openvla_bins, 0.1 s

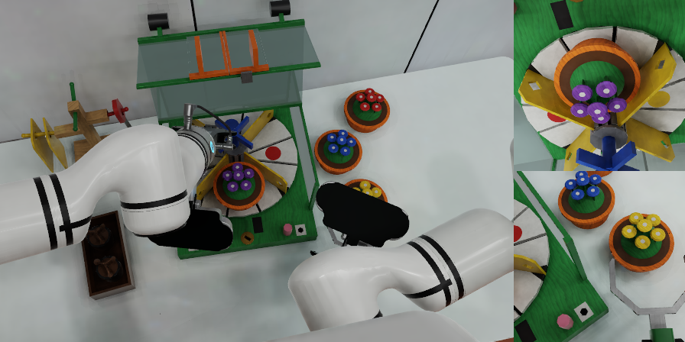R 118 138 709, 15 7 99, 91 38 -17, 18. L -70 -59 736, 6 -23 97, -100 -9 4, 0. Camera 782, 0 -43 -90

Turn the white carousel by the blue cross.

128 129 128 128 128 128 0 128 130 133 128 128 128 0
